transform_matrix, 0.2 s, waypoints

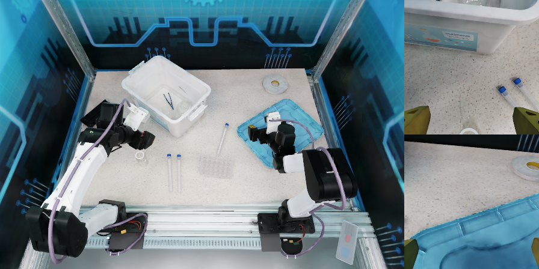R 382 -253 86, 90 20 -38, 23 -97 3, 93. L 283 220 183, 53 -33 -78, -52 -85 1, 67. Camera -169 0 953, 50 0 -87, 0 -100 0
right matrix: 0.363 0.230 0.903 0.382 0.117 -0.973 0.201 -0.253 0.924 0.033 -0.380 0.086; gripper: 0.093
left matrix: 0.668 -0.523 0.529 0.283 -0.404 -0.852 -0.333 0.220 0.625 0.009 -0.780 0.183; gripper: 0.067

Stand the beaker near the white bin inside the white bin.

right matrix: 0.362 0.231 0.903 0.382 0.117 -0.972 0.202 -0.253 0.925 0.033 -0.379 0.087
left matrix: 0.678 -0.502 0.538 0.264 -0.397 -0.865 -0.307 0.234 0.619 -0.005 -0.785 0.159
